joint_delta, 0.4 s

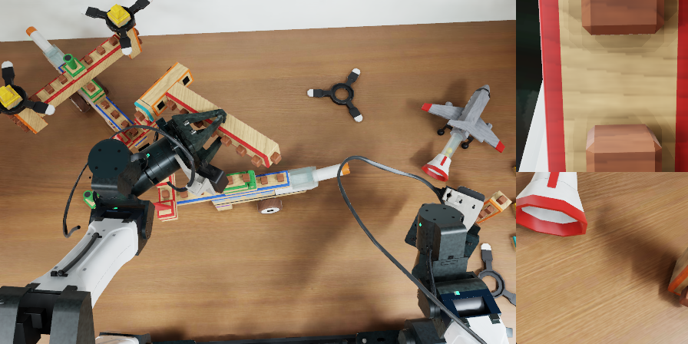R joints 3 39 17 -22 32 18, 224 -325 129, 64 -49 -60, -52 -85 14, 57. L joints -7 85 34 54 51 78, 361 78 269, 54 -84 4, -12 -13 -98, 32. Camera 30 27 893, 36 -1 -93, -5 -100 -1

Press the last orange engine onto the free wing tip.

R484480488477642689501 L503482481517508518468
